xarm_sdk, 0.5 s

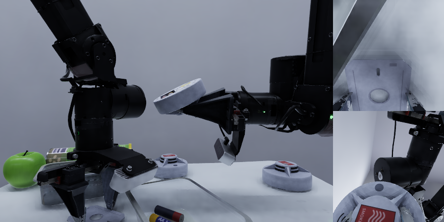R 345 -58 175, 9 100 3, -98 9 -19, 44. L 280 95 13, -3 -1 -100, -87 50 2, 51. Camera -46 -30 183, 100 3 -4, 3 -100 -2
right.set_servo_cartesian([344.8, -57.6, 174.6, -82.1, 78.8, 2.6])
right.set_gripper_position(424)
left.set_servo_cartesian([280.0, 94.7, 13.2, 178.9, -1.2, -119.8])
left.set_gripper_position(496)

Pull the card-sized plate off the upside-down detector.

right.set_servo_cartesian([344.8, -57.6, 174.5, -82.1, 78.9, 2.7])
right.set_gripper_position(0)
left.set_servo_cartesian([283.1, 101.9, 15.0, 178.6, 0.5, -119.5])
left.set_gripper_position(667)
